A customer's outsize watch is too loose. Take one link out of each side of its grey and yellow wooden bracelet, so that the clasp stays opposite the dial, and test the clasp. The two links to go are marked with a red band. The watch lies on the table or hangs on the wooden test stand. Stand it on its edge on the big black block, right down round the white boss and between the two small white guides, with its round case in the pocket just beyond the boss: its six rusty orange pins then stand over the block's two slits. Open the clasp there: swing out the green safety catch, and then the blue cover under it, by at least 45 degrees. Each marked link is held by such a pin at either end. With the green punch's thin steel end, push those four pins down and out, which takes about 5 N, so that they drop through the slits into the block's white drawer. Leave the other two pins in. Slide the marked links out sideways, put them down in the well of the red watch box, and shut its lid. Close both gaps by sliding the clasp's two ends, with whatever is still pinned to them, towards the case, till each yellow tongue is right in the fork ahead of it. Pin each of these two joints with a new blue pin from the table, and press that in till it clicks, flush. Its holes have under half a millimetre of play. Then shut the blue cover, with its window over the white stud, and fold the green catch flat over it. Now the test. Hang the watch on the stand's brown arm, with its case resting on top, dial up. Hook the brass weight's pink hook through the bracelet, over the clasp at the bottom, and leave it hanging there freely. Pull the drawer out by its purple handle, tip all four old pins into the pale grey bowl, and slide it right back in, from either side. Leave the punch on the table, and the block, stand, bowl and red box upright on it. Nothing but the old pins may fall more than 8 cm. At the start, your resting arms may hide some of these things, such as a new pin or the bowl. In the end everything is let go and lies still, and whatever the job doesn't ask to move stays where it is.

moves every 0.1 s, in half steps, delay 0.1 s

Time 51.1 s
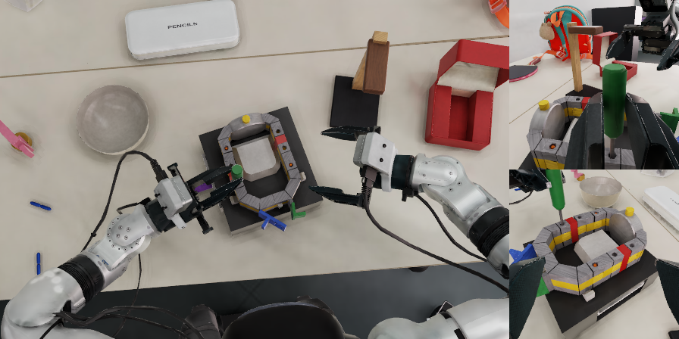C576 R522698300408532523525501597082e583663252 L494696295588492547547500412016e431676243

L498520500
L498514500
hold
hold
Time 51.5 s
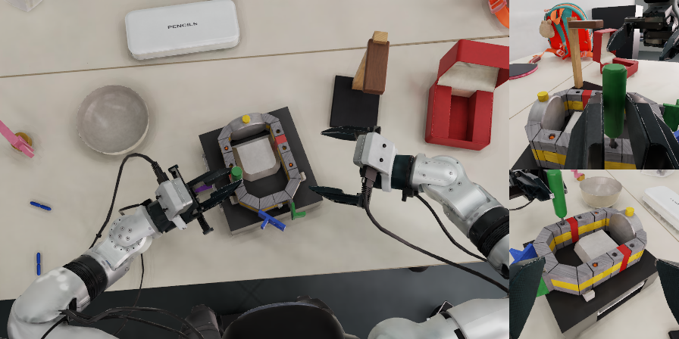C576 R522698300408532523525501597082e583663252 L493698295588492547547501412016e432678243

hold
hold
L500492498
L500484498
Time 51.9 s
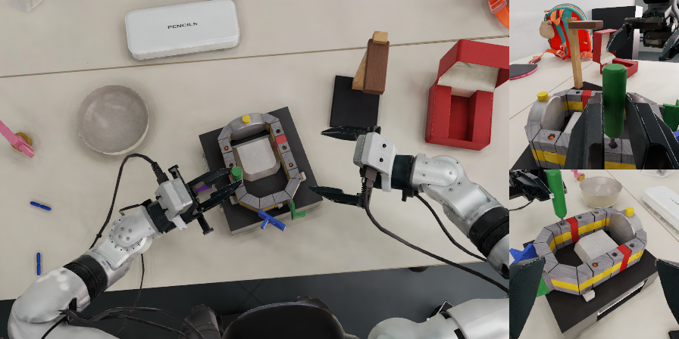C576 R522698300408532523525501597082e583663252 L493698295588492547547501412016e432677243

L502472498
L502466500
L502462502
L502460502
